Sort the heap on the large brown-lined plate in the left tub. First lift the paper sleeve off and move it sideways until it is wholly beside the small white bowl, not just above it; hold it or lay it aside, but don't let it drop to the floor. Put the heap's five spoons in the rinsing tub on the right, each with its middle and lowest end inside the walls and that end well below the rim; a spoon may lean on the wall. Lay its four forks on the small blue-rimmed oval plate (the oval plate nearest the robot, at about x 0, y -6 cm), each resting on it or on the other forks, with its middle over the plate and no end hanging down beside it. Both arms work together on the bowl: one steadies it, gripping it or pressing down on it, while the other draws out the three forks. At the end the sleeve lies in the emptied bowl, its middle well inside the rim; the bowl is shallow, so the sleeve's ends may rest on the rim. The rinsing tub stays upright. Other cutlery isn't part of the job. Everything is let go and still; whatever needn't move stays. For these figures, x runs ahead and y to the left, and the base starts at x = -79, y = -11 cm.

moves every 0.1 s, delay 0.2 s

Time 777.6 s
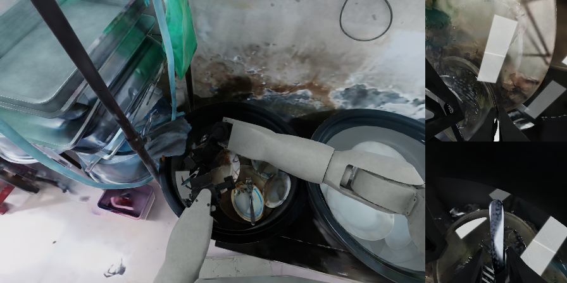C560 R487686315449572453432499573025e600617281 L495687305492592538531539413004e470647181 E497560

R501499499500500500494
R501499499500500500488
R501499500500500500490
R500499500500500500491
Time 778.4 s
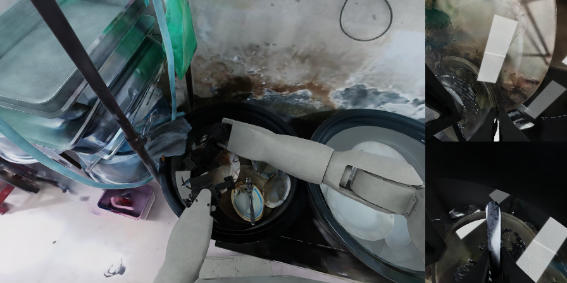C560 R486686315449572453432499573012e600617281 L495687305492592538531539413004e470647181 E497560

hold
hold
hold
R505490503
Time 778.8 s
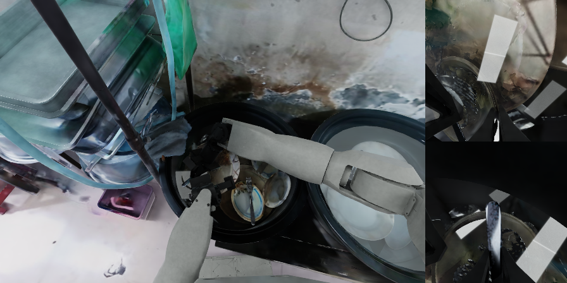C560 R486686315449572453432499573012e600617281 L495687305492592538531539413004e470647181 E497560

R509482506
R521470517501495501500
R534465527501490502500
R534467538503490503500
R530475539503493502500
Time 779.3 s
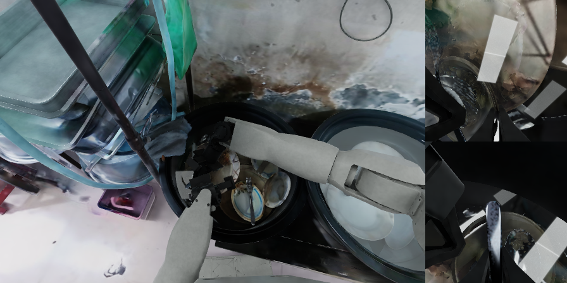C560 R489684313451572450429501571012e602616281 L495687305492592538531539413004e470647181 E497560

R528484531502493501500
R518489518500495501500
R521493514500494501500
R528493514501492502500
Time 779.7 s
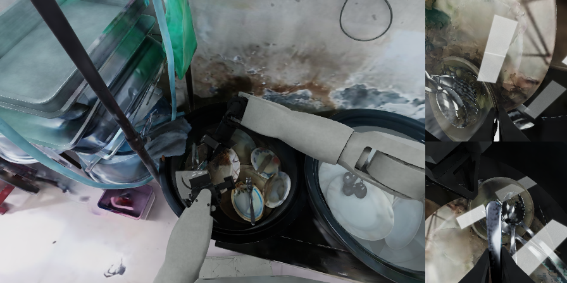C560 R503672328456572447421496561012e606608287 L495687305492592538531539413004e470647181 E497560

R535492518502491502500
R526494515501495501500
R526495508501495501500
R531497500501491502500e518483504
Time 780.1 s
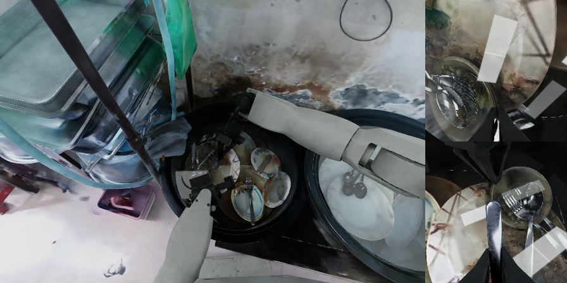C560 R511673330460571442414494551012e607606287 L495687305492592538531539413004e470647181 E497560

R537498497501489502500e522480504
R530497502502494500500
R528494503503494501500
R531497494502490503500
